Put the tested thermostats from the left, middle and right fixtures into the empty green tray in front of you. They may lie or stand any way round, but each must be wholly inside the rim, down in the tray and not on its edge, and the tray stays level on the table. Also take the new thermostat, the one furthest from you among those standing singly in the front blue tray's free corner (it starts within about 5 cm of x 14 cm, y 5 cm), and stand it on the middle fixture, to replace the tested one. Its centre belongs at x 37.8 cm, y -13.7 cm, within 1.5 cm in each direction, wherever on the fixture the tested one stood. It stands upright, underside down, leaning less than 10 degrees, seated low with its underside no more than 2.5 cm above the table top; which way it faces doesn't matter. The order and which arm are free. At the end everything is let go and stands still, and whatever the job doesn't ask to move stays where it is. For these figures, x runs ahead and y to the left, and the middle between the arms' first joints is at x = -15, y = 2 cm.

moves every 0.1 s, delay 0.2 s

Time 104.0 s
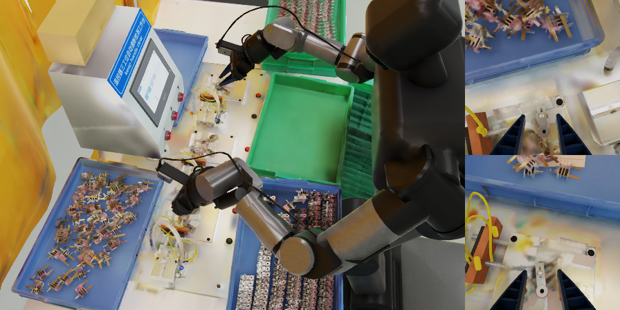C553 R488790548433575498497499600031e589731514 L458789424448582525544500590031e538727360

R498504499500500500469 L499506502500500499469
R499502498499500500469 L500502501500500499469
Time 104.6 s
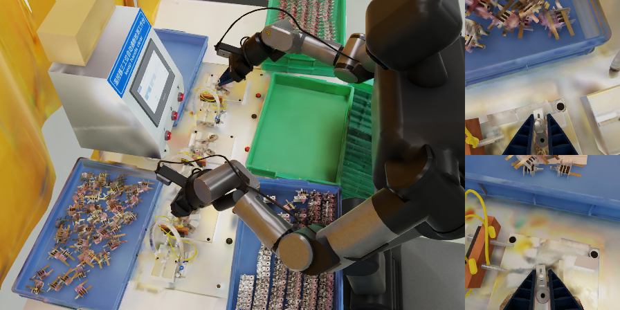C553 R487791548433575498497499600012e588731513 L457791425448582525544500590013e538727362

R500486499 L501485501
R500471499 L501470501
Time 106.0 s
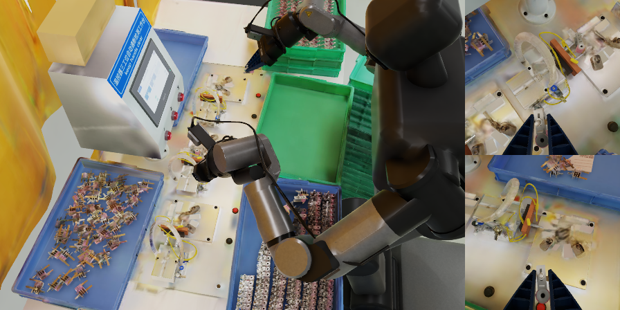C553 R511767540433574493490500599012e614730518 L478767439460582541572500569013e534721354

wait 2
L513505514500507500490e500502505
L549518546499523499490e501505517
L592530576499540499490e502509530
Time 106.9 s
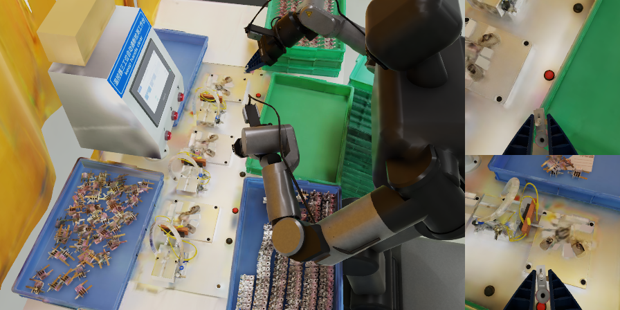C553 R511767540434574493490500599012e614730518 L527781472497582557600500505012e536725368

L504501502
hold
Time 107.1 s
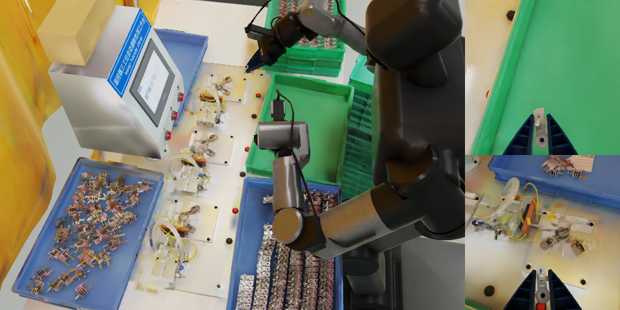C553 R511767540434574493490500599012e614730518 L532782473501582557600500499012e536725370

hold
hold
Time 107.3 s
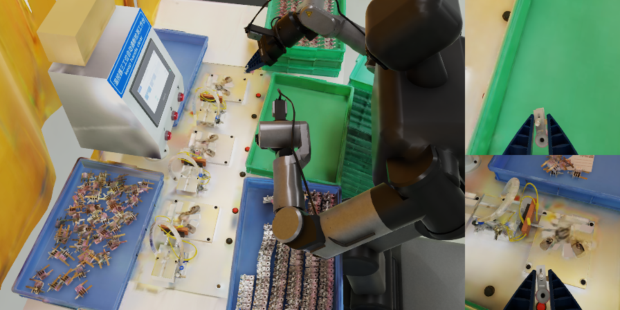C553 R511767540433574493490500599012e615730517 L532782473500582557600500500012e536725370

R506505496e505503495
R523517488498499500490e520511481
R546529480497499500490e537518462
R564533479497502500490e550518447
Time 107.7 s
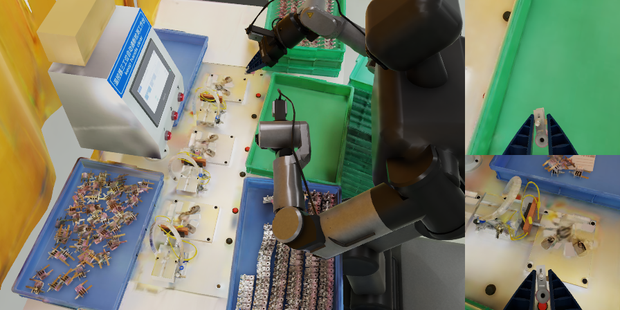C553 R517771537433574492488500599012e620733512 L532782473500582557600500500012e536725370

R572529483499505500490e553511441
R566521489501506499490e545503446
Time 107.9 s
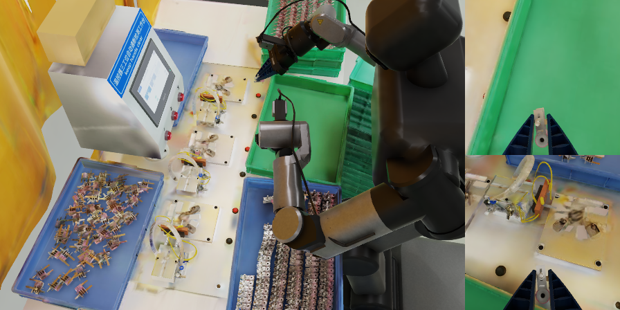C553 R526776533433573491488501599012e627736504 L532782473500582557600500500012e536725370

R546512495501505498490e528499463
R520504499e511499484
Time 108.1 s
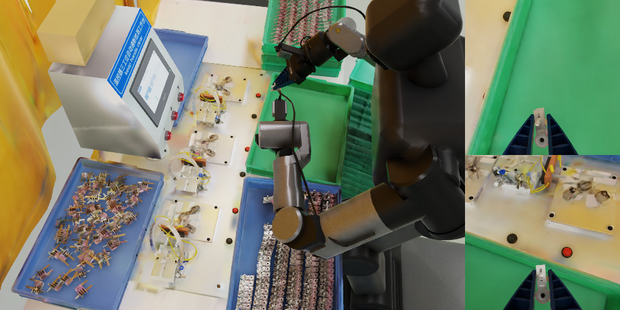C553 R540780530433574494491500600012e635737494 L532782473500582557600500500012e536725370

R505501500
hold
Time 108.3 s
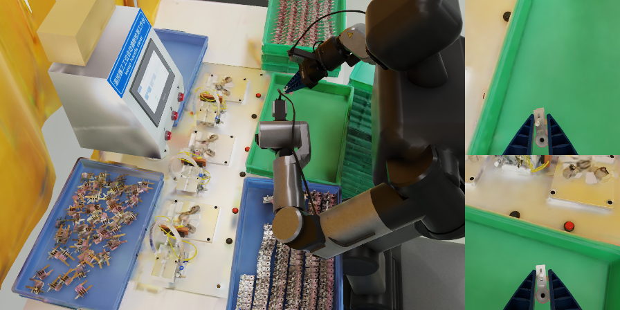C553 R545781530433574496494500600012e639737489 L532782473500582557600500500012e536725370

hold
hold
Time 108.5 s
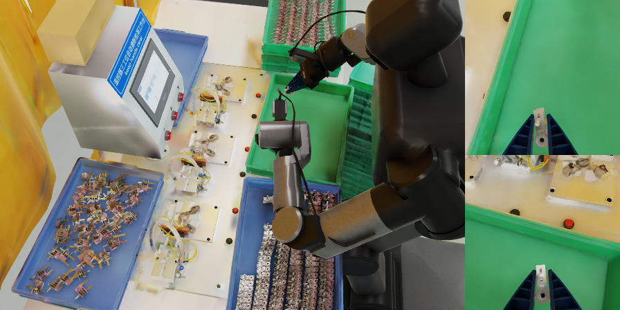C553 R545782530433574496494500600012e639737489 L531782473500582557600500500012e536725370

R500508500 L500508500
R500516500 L500515501
R500520499e508495504 L501520499
R499519499e509493507 L501520499
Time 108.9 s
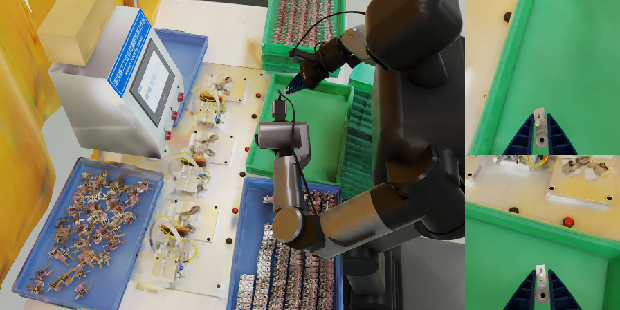C553 R545784530433575496494500600012e639736489 L531784474500582558600501500012e537726370

R503519499 L501519499
R501517498 L501518500
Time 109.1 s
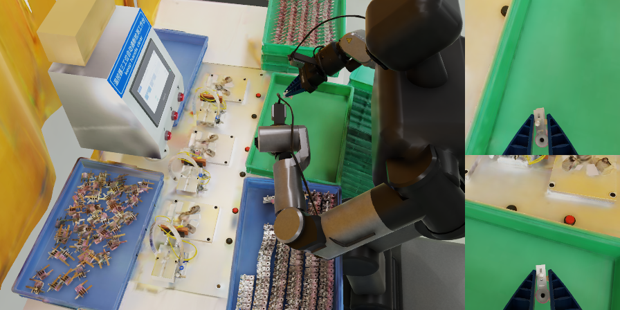C553 R545789530433574496494500600012e640736490 L531789474500582558600501499012e538727370

R500510499500500500517 L501511500500500499517e499499500
R499503499500500500517e503497504 L502504499500500499517e497497499
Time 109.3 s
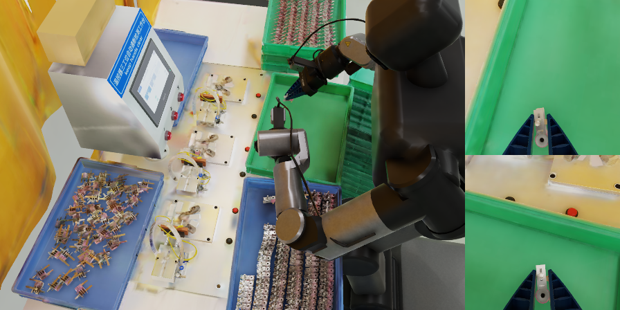C553 R545792530433575496494500600012e641736490 L531791474500582558600501499012e539727370

R499500500500500500513e503497505 L499501499500500500513
hold
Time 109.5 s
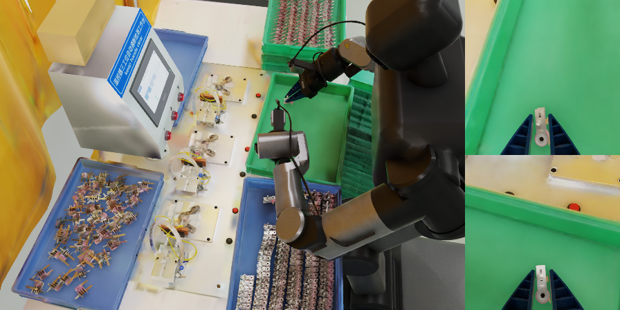C553 R545792530433574496494500600027e641735490 L531792474500582558600500500027e538727370

hold
hold
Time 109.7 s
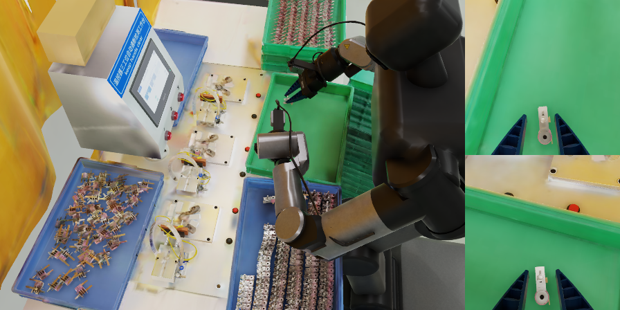C553 R545792530433574496494500600027e641735490 L531792474500582558600500499028e538727370

hold
R503482500 L500482496
R506463500 L501462493
R492460494502492497500 L493458484502494501500
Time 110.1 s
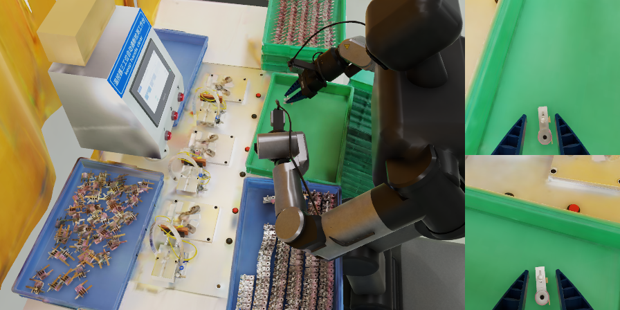C553 R546788529434575495494501600027e643734491 L532788472501582557600499500028e537725369

R478467485503484494500 L487465473504489501500
R466468480504481494500e476485557 L484472464504487501500
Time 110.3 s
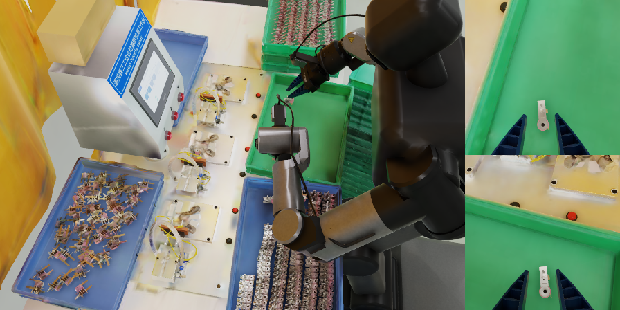C553 R546782528436577493490501600027e642733496 L531781470498581558600500503028e536724365

R464470478503481494500e469479560 L485473463504486501500
R466472477504480493496 L485474464504487501500
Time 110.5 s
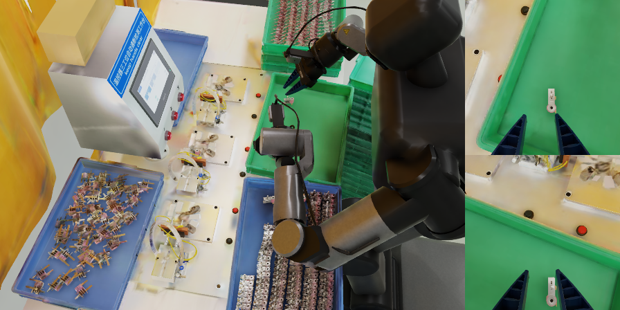C553 R539776524441579486478500597027e638730506 L527775463492579560599500513028e536723357

R465472479504481493500 L486474465504487501500
R477482488502489497500e470482530 L491485479502492500500
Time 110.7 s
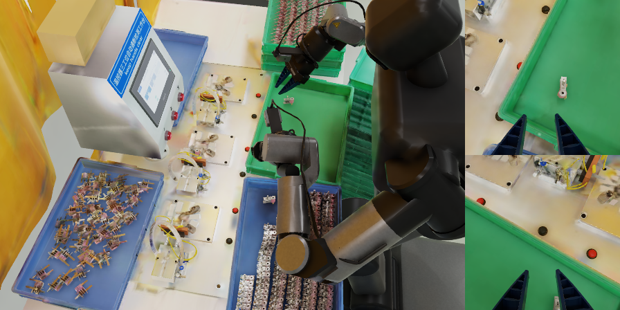C553 R533770519449583480464500593027e629726517 L524769455486578561597500523028e538723349

R490492497501497501500e493488513 L498496494
hold
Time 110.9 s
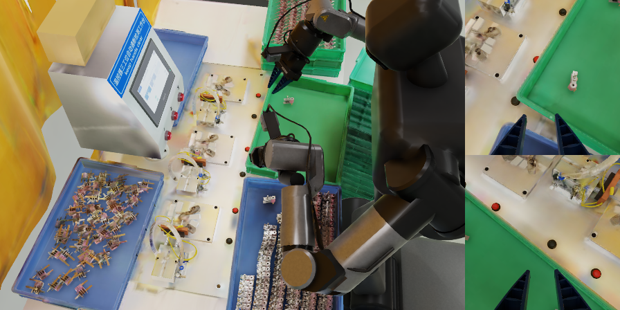C553 R527766516452585476455500589024e623723523 L521766450481576562595500530028e539722345

hold
hold
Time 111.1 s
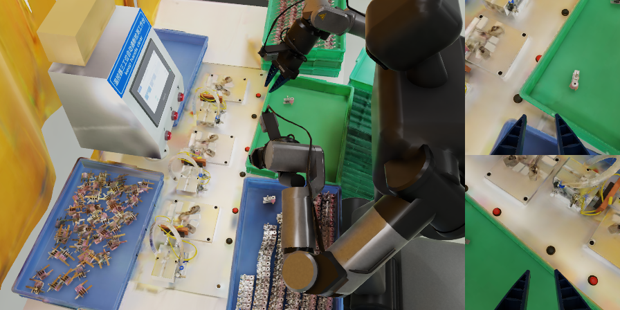C553 R527766516453585477455500589024e622721525 L522766450481576562595500530028e539722344

hold
L498500497e502501497
L489501487501497498500e506501489
L478503473501492496500e512500479
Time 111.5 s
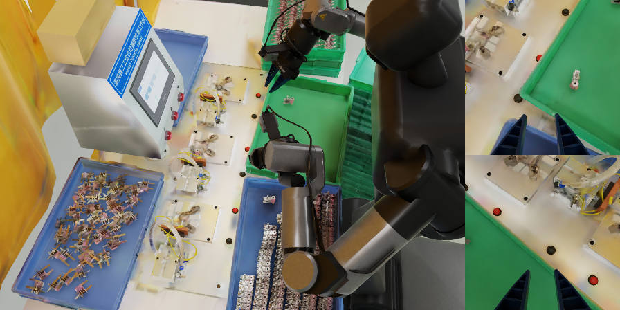C553 R527766516453585477455500589024e622721525 L521765450481576562596500529028e539722343

L468505458500489495500e518500471
L463504445500487495500e524498465
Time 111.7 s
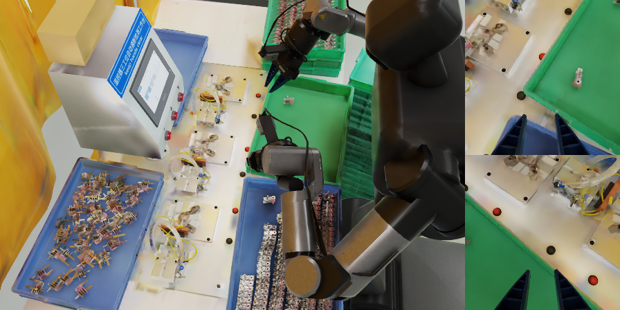C553 R527766516453585477455500589024e622721525 L517766445480576561594497534028e542722339

L460503432501484496500e529494460
L461501423500484497500e533489458
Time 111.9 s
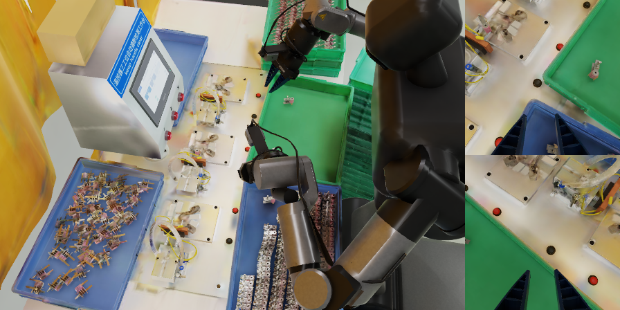C553 R527766516453585477455500589024e622721525 L510767434478577560591493542028e546721332

L465499416499485498500e534484459
L469493414498485500500e535479462
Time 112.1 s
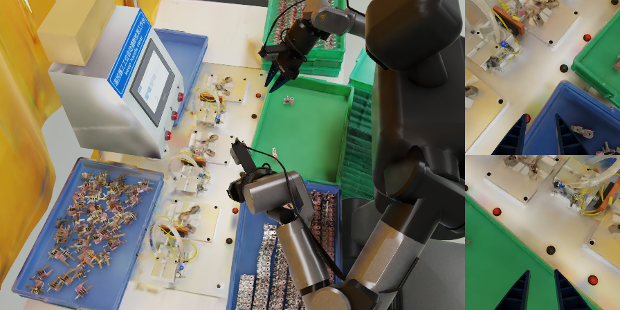C553 R527766516452585477455500589024e622721525 L500766414472578557584491553028e554718322

L474489415497487501500e533476466
L479484423497490503500e530474471
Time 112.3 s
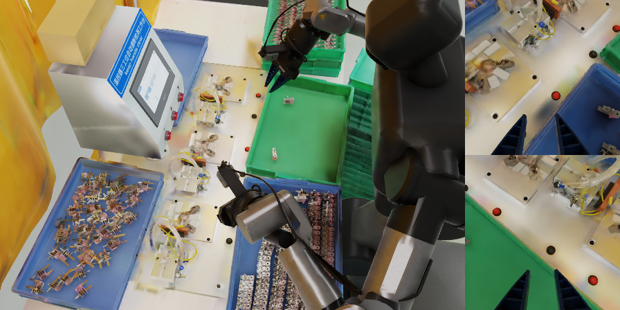C553 R527766516452585477455500589024e622721525 L495765401468578553580491560028e559715316

L484482434497491504500e526474477
L489482447497494503500e520477482
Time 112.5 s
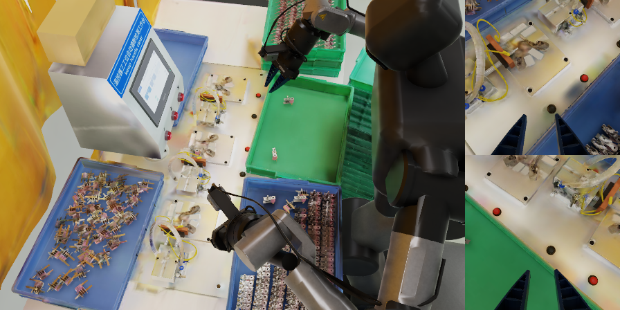C553 R527766516452585477455500589024e622721525 L490761381462579549574495567028e567709309

L493485462497496502500e513482488
L495491478498497502500e508489493
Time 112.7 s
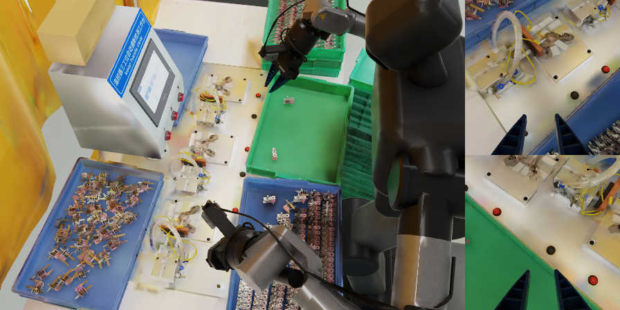C553 R527766516452585477455500589024e622721525 L488757372458579546572498569028e570704305

L498497491e504495497
L500499498
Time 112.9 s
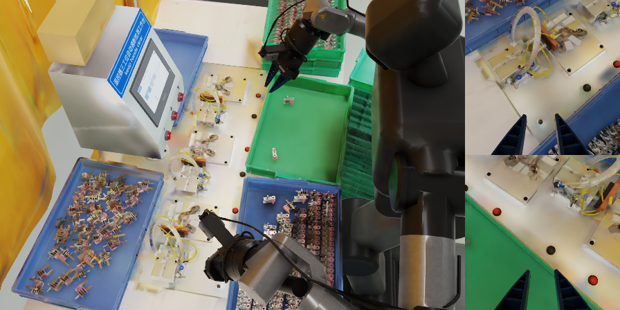C553 R527766516452585477455500589024e622721525 L487756368457579544571500570028e572702304

hold
hold
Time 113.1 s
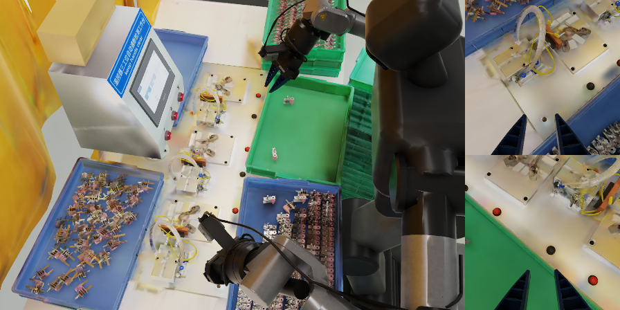C553 R527766516452585477455500589024e622721525 L487756368457579544571500570028e572702304

hold
R499501499e498501500
R494504497500497500500e493503499
R488508492501493501500e486506499
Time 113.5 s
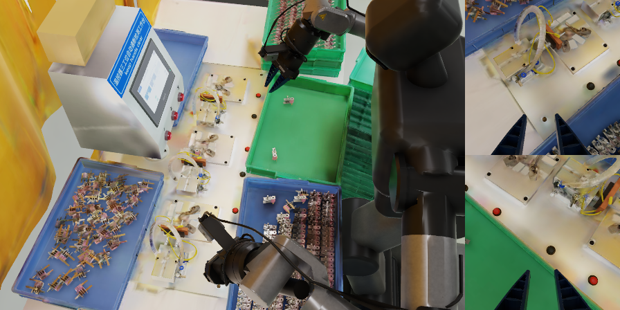C553 R527766516453585476454499589024e622722525 L487756368457579544571500570028e572702304

R482511487502489501500e480508497
R477514481502486502500e473510496
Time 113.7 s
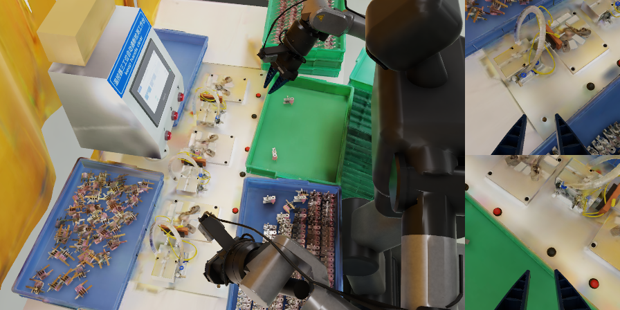C553 R525768515453585475451498587024e620723524 L487756368457579544571500570028e572702304

R472516476503483502500e468510494
R469518470505480502500e462510492
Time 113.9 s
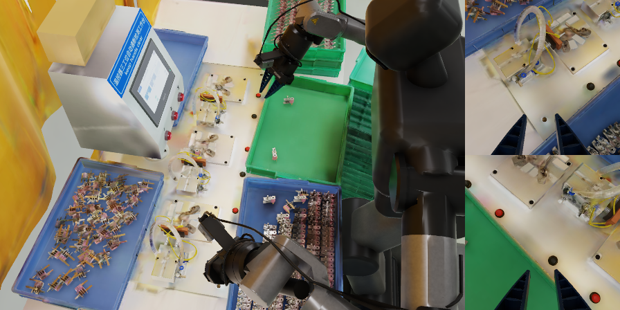C553 R521771511455585472442496581024e615725524 L487756368457579544571500570028e572702304

R467518464506477503500e457508490
R465518460508473503500e453505488
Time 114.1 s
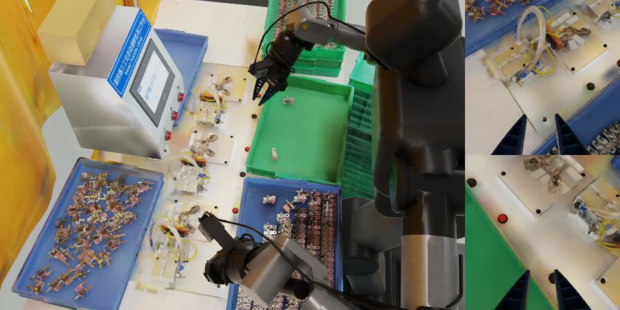C553 R513776504459586468428491568024e605727522 L487756368457579544571500570028e572702304

R464516458510471503500e449502486
R465513457512469503500e447498484
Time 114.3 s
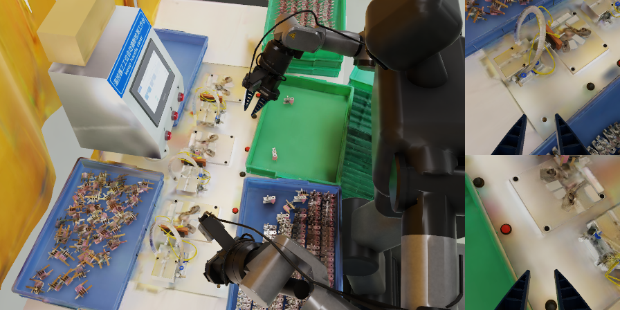C553 R508780498463587467418487556024e598728520 L487756368457579544571500570028e572702304

R466512458514467503500e447493482
R467509461516465504500e448488480
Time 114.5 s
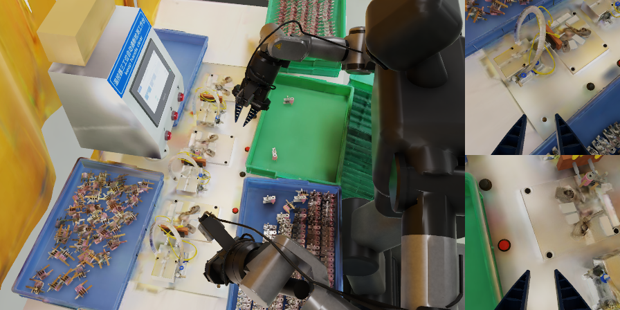C553 R501783489469589467408481534024e588728517 L487756368457579544571500570028e572702304

R469505467518465504500e450485479
R470501474520466504500e453481478
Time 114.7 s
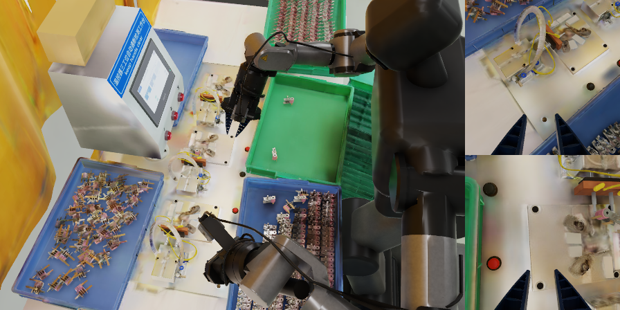C553 R495786481474592470403475507024e577726513 L487756368457579544571500570028e572702304

R469497480521467505500e457478477
R470493487522469504500e461476477
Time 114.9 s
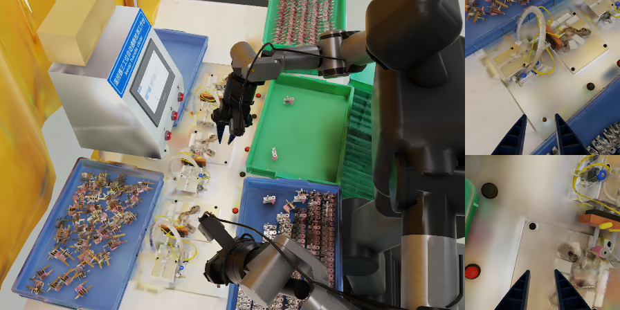C553 R488787475479596480408474472024e566721507 L487756368457579544571500570028e572702304

R470488494522472504500e465475477
R471484500522474504500e471475478
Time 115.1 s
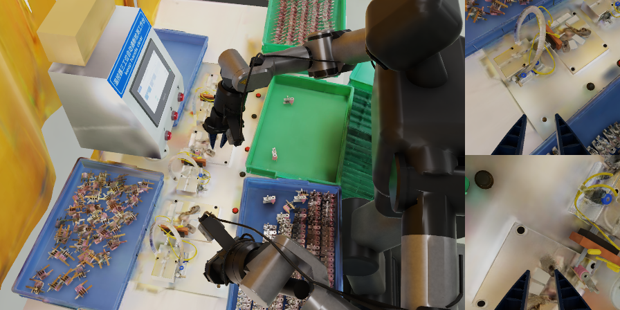C553 R482786473479597491418478448024e558717502 L487756368457579544571500570028e572702304

R473482504521478503500e476477480
R476482505518482503500e480479482
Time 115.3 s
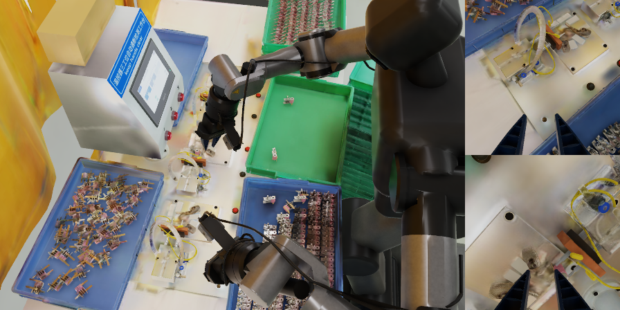C553 R477784473478598500427483434024e554713499 L487756368457579544571500570028e572702304

R479482505515486502500e485482486
R484485506511490502500e489486490
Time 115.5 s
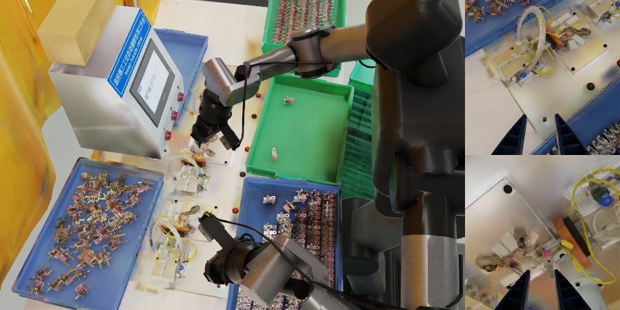C553 R473780474476596510437492423024e550709495 L487756368457579544571500570028e572702304

R490490503507494501500e494492495
R496496503503498500500e498497498
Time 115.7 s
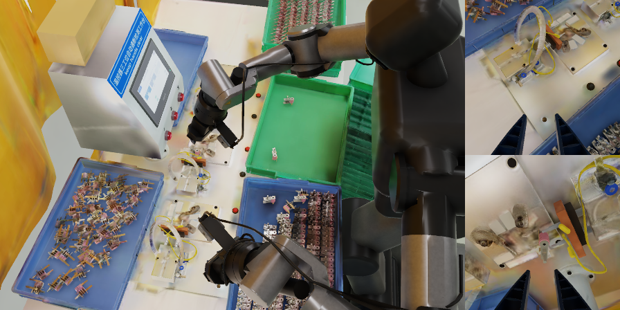C553 R469777475473595516444498417024e547706493 L487756368457579544571500570028e572702304

R499498501
hold
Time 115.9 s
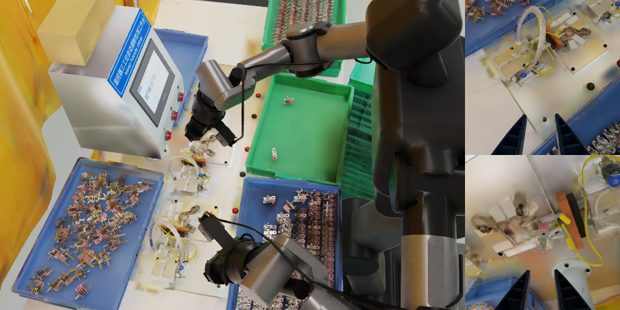C553 R468777476473595518445500416024e547705492 L487756368457579544571500570028e572702304

hold
hold
